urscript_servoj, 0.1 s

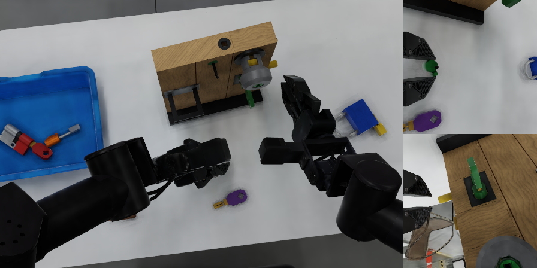R joints -24 -40 63 -90 12 33 -14, 548 -188 156, 88 12 -45, 47 -25 85, 15. L joints -59 22 -111 -66 47 9 -11, 420 -28 51, 17 -57 -81, -98 -17 -9, 26. Camera 233 38 1178, 22 -2 -98, -11 -99 0
servoj([-0.4237, -0.6983, 1.0970, -1.5781, 0.2133, 0.5759, -0.2416]) # right
rq_move(218) # right
servoj([-1.0264, 0.3780, -1.9318, -1.1497, 0.8154, 0.1497, -0.1883]) # left
rq_move(190) # left

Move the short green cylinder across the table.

servoj([-0.3364, -0.6883, 1.0127, -1.6409, 0.1091, 0.5582, -0.3175]) # right
rq_move(191) # right
servoj([-1.0185, 0.4235, -1.9313, -1.1852, 0.6465, 0.0876, -0.1935]) # left
rq_move(255) # left
